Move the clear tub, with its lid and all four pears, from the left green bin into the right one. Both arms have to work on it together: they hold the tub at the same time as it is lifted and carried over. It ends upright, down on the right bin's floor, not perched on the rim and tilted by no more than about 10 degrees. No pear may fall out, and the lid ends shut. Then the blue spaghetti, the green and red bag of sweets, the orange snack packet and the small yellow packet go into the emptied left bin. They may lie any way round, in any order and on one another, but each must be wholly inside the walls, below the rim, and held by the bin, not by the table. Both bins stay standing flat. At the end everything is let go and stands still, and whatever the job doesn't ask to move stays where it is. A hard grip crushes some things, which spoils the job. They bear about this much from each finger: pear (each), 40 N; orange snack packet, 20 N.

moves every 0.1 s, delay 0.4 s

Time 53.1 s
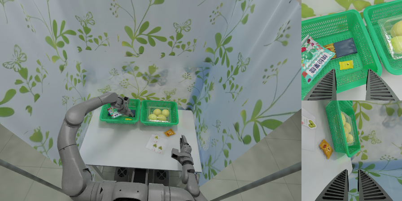C550 R572764386506537593521408535025e599726230 L464776441512593535594500466079e416655353

L567508475507512495500e501524510
L565514473505512495500
L567513473505513495500
L569510475505513495500
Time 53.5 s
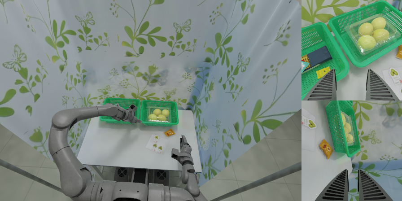C550 R572764386506537593521408535025e599726230 L486773428530585544584499445079e405655349

L569510475505512495500e521528516
L564515481505512495500e522533515
L556525484503512496500
L549531497502512496500
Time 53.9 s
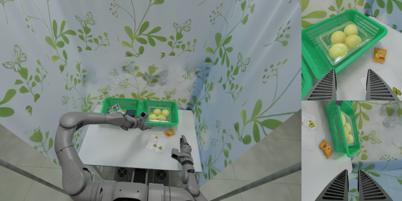C550 R572764386506537593521408535025e599726230 L515777418545577545572499430079e410665354

L544533507502512496500
L535537511501509498500
L533535512501508498500
L527529511501505499500e527530502
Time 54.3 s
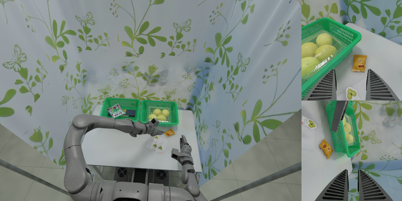C550 R572764386506537593521408535025e599726230 L536783412556571542560500420079e420674359

L522525509500502500500e524526500
L514519504
L509512502
L505504501
